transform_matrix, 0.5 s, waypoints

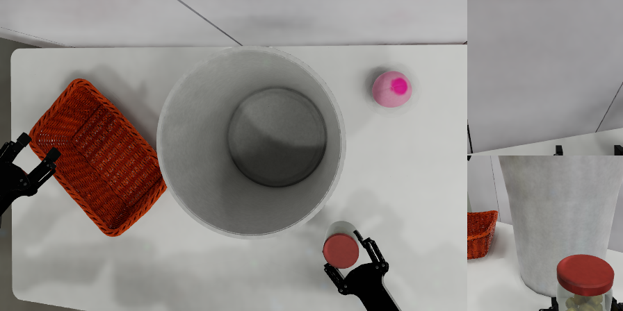R 252 -212 109, 74 57 -35, 61 -79 0, 57. L 415 250 285, 75 -35 -56, -31 -94 18, 62. Camera 460 -216 853, -8 26 -96, 1 -97 -26
right matrix: 0.276 0.609 0.743 0.252 0.215 -0.793 0.570 -0.212 0.937 0.002 -0.350 0.109; gripper: 0.057
left matrix: 0.583 -0.307 0.752 0.415 -0.038 -0.935 -0.352 0.250 0.812 0.177 -0.557 0.285; gripper: 0.062

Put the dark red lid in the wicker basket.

right matrix: 0.225 0.747 0.625 0.244 0.255 -0.665 0.702 -0.078 0.940 0.002 -0.340 0.147; gripper: 0.044
left matrix: 0.847 -0.389 0.362 0.369 -0.334 -0.920 -0.206 0.184 0.413 0.054 -0.909 0.298
